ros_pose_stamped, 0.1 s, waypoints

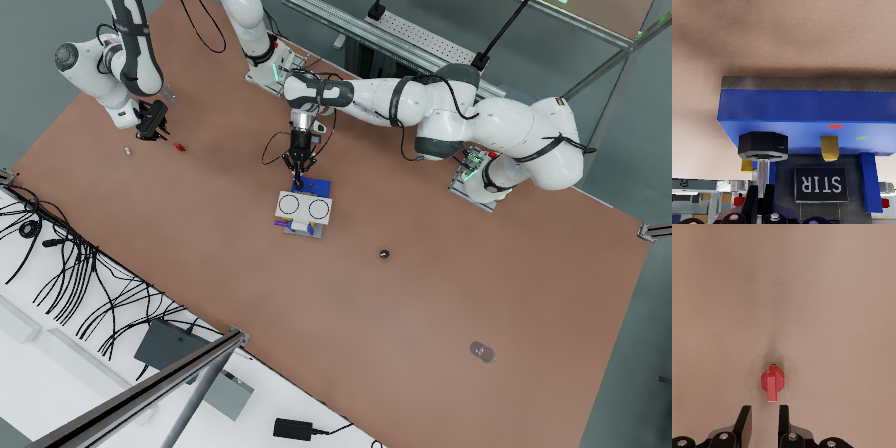R 489 -629 115, 0 -1 -100, 99 13 -1, 22. L 368 -109 80, 81 31 -50, -36 93 -1, 8. Camera 594 201 971, -16 -10 -98, -51 86 -1
right_pose: {position: {x: 0.4890, y: -0.6290, z: 0.1153}, orientation: {x: 0.658, y: 0.753, z: -0.004, w: 0.001}}
right_gripper: {position: 0.0220}
left_pose: {position: {x: 0.3683, y: -0.1090, z: 0.0802}, orientation: {x: -0.162, y: 0.852, z: 0.090, w: 0.490}}
left_gripper: {position: 0.0081}

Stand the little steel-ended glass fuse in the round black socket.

right_pose: {position: {x: 0.4890, y: -0.6292, z: 0.1153}, orientation: {x: 0.658, y: 0.753, z: -0.002, w: 0.001}}
right_gripper: {position: 0.0216}
left_pose: {position: {x: 0.3685, y: -0.1084, z: 0.0766}, orientation: {x: -0.157, y: 0.852, z: 0.093, w: 0.490}}
left_gripper: {position: 0.0000}
